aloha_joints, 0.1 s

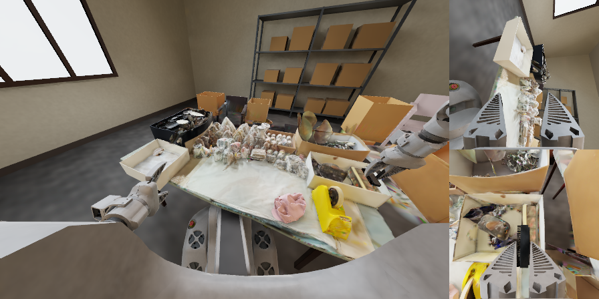R joints 65 -82 -163 -67 111 -66 -9, 171 -662 146, 22 -10 -97, -41 -91 0, 33. L joints 152 -17 -14 -163 -97 21 26, 108 266 198, 92 1 -39, 39 -2 92, 119. Base. Camera -234 23 587, 81 0 -58, 0 -100 -1
[2.658, -0.304, -0.246, -2.844, -1.688, 0.364, 0.461, 0.99, 1.136, -1.427, -2.844, -1.173, 1.942, -1.153, -0.165, 0.28, 0.000, 0.000, 0.000]

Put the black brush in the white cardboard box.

[2.658, -0.304, -0.246, -2.844, -1.688, 0.364, 0.461, 0.99, 1.119, -1.414, -2.842, -1.153, 1.924, -1.150, -0.127, 0.23, 0.000, 0.000, 0.000]
